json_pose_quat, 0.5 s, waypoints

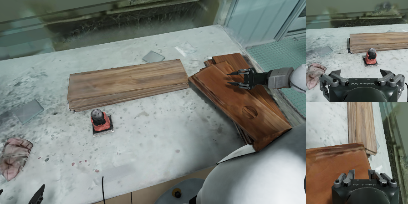R 383 -383 195, 76 19 -62, 65 -24 72, 35. L 304 451 336, 75 -33 -58, -40 -92 1, 102. Camera 88 196 809, 49 -27 -83, -50 -87 -1
{"right": {"position": [0.383, -0.383, 0.195], "rotation": [0.193, 0.684, 0.585, 0.392], "gripper": 0.035}, "left": {"position": [0.304, 0.451, 0.336], "rotation": [0.098, 0.871, -0.177, 0.448], "gripper": 0.102}}

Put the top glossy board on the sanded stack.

{"right": {"position": [0.217, -0.284, 0.197], "rotation": [0.399, 0.584, 0.473, 0.525], "gripper": 0.034}}
